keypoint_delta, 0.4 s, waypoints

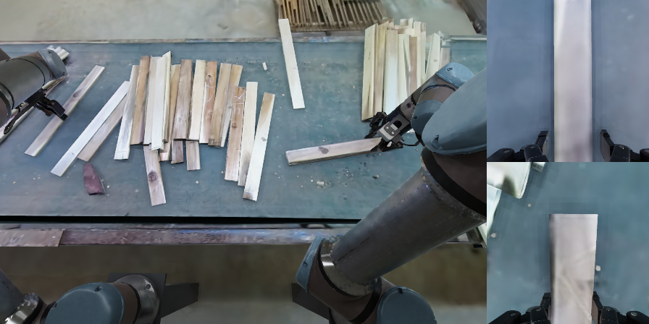R 442 735 424, -21 98 -3, 17 0 -99, 45. L -717 745 559, 1 100 0, -95 0 32, 60. Camera 767, -1 90 43, 100 1 0

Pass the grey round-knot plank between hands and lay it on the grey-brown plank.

R500506499494499526503499474 L501508500538500487462501513
